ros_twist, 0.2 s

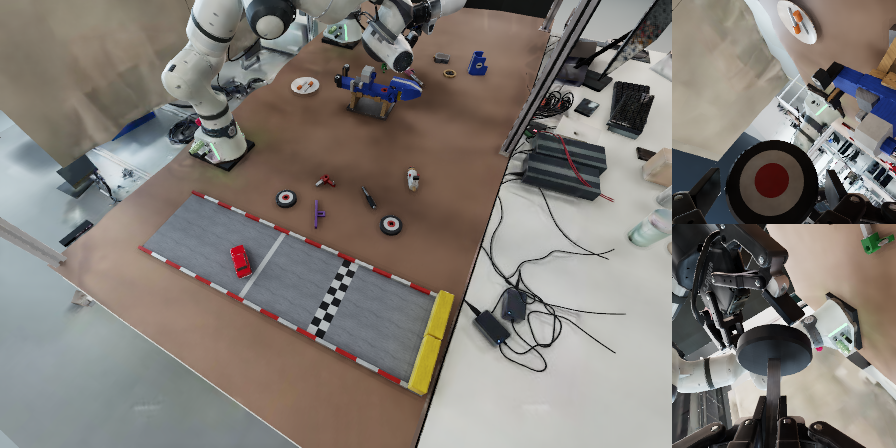R 346 119 303, -59 80 -11, -34 -36 -87, 13. L 351 180 275, -65 -75 -16, 63 -40 -67, 87. Camera 846 -1128 869, -28 48 -83, 87 49 -2

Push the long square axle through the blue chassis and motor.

right_twist: {linear: {x: 0.002, y: -0.001, z: -0.001}, angular: {x: 0.00, y: 0.00, z: 0.00}}
right_gripper: {position: 0.000}
left_twist: {linear: {x: -0.010, y: -0.013, z: -0.001}, angular: {x: 0.00, y: 0.01, z: 0.03}}
left_gripper: {position: 0.088}
